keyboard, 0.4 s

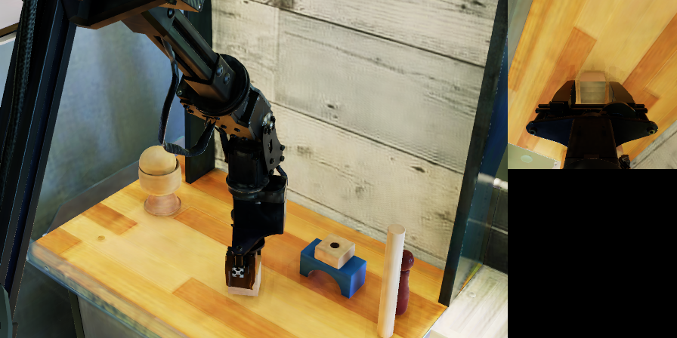R -7 477 560, 0 100 0, 14 0 99, 43. Camera 508, 0 55 84, 100 0 0

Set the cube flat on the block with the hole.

> f9
